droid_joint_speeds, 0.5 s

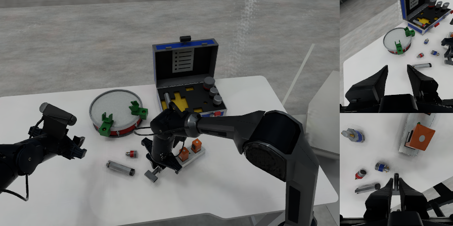R joints 49 114 -76 5 54 93, 245 -1 52, -3 11 -99, -72 -69 -5, 12. L joints -14 60 -32 -6 18 25, 285 233 188, 71 -18 -68, -43 -88 -21, 47. Camera -107 13 723, 65 -8 -76, -10 -99 2

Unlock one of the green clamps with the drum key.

[-0.44, -0.25, 0.24, 0.83, -0.15, -0.78, 1.00, -0.40, 0.08, 0.35, 0.21, -0.82, 0.03, 0.44]
